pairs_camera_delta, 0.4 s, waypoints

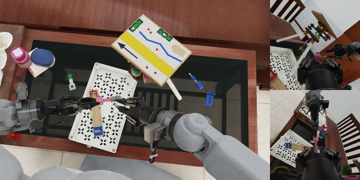R -60 42 977, -71 -23 67, -4 -93 -37, 18. L -127 39 997, 96 -13 23, 26 36 -89, 26. Camera 1193, 0 -29 -96

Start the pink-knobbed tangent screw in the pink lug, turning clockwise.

R: position x=+100 y=-2 z=-34 rotation rx=+24.9 ry=+2.1 rz=+7.3 grip=+8 | L: position x=+5 y=-72 z=-82 rotation rx=-20.8 ry=+5.9 rz=-5.9 grip=-26
